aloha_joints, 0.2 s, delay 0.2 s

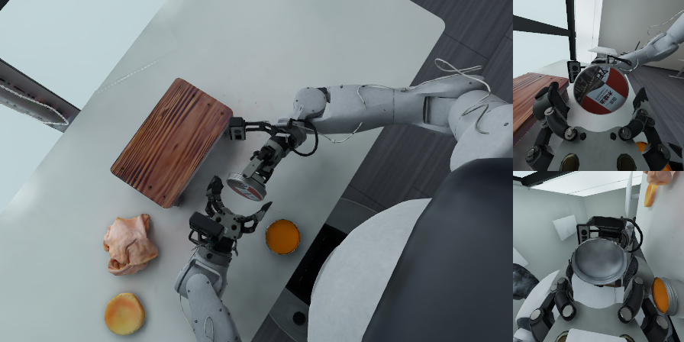R joints -78 -49 54 -88 51 -19 62, 313 -56 185, 13 97 19, -12 21 -97, 94. L joints 77 -68 -52 -85 76 -51 27, 311 -50 190, 13 -97 19, -98 -10 15, 121. Camera 249 3 917, 8 -13 -99, -85 -53 0
[1.344, -1.188, -0.902, -1.485, 1.319, -0.885, 0.469, 1.00, -1.363, -0.852, 0.949, -1.531, 0.893, -0.335, 1.077, 0.78]

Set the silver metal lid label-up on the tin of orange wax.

[1.303, -1.166, -0.822, -1.479, 1.286, -0.817, 0.488, 0.67, -1.363, -0.853, 0.946, -1.530, 0.889, -0.333, 1.074, 0.65]
